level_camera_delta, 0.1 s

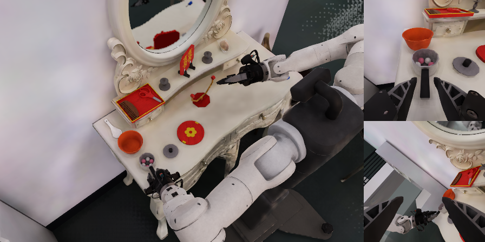R 164 946 759, -93 -9 -35, -28 80 53, 74. L -115 1178 474, -40 57 72, 87 0 49, 33. Camera 1357, 0 85 52, 100 0 0

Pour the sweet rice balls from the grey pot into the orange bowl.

R500500500500500500501 L498502505500500500501
